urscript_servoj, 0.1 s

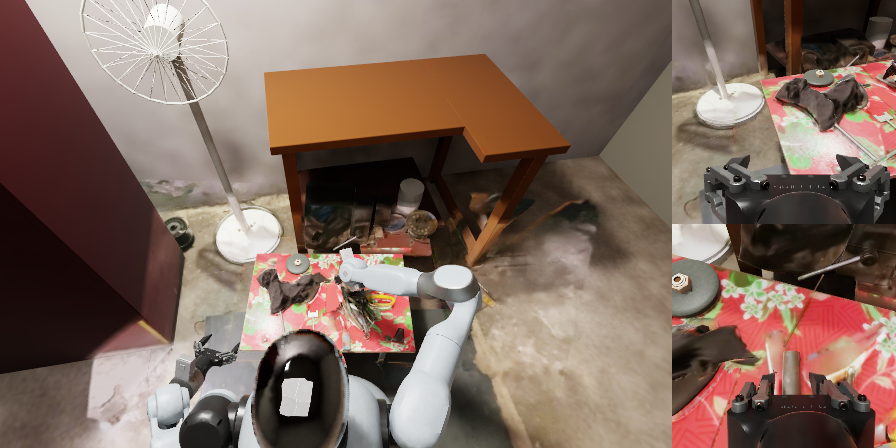R joints 22 62 -88 87 130 -23 41, 589 -69 32, 41 12 -91, 29 -96 1, 41. L joints 115 -81 -73 -137 -13 34 44, 301 329 134, 80 -19 -57, -25 -97 -2, 102. Camera -117 -50 1281, 63 1 -78, 1 -100 0
servoj([0.3902, 1.0823, -1.5286, 1.5202, 2.2690, -0.3933, 0.7124]) # right
rq_move(152) # right
servoj([1.9988, -1.4193, -1.2805, -2.3948, -0.2243, 0.5977, 0.7652]) # left
rq_move(0) # left

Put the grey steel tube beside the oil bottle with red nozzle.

servoj([0.3770, 1.0955, -1.5316, 1.4968, 2.2598, -0.3914, 0.6997]) # right
